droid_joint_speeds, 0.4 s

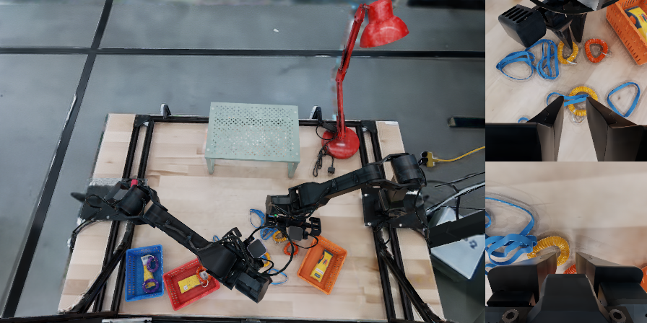R joints 8 109 60 -31 -21 -76, -96 -115 17, -37 13 -92, -12 -99 -9, 20. L joints -29 127 107 -54 -33 -62, -173 -6 109, 35 -46 -82, -81 -58 -2, 20. Camera -300 40 1019, 43 0 -90, 2 -100 1

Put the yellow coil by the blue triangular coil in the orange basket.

[0.00, 0.03, -0.03, 0.06, 0.00, 0.00, 0.74, 0.00, 0.00, 0.00, 0.00, 0.00, 0.00, 0.75]
